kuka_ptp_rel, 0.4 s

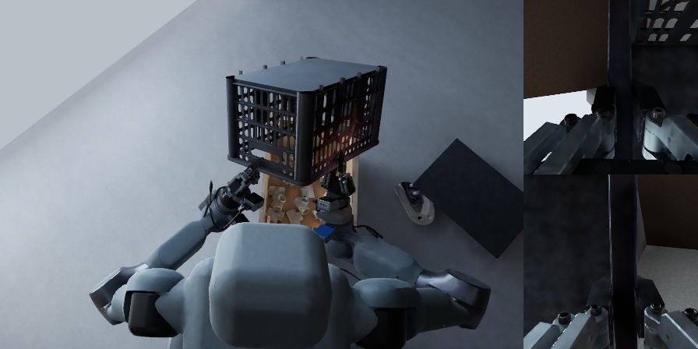R joints -52 41 -37 103 -32 2 87, 391 -164 580, 63 12 77, -42 -78 47, 14. L joints 61 -58 14 -95 71 -6 -74, 356 33 594, 31 -43 85, 58 -62 -53, 12. Camera -13 6 1585, 32 2 -95, 5 -100 -1

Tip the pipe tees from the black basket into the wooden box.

R: PTP_REL {A1 -4.56, A2 2.11, A3 6.05, A4 -1.18, A5 -4.17, A6 2.64, A7 -1.29}
R: GRIP(0.0)
L: PTP_REL {A1 0.38, A2 -0.25, A3 -0.38, A4 0.22, A5 1.45, A6 0.23, A7 -0.93}
L: GRIP(0.0)
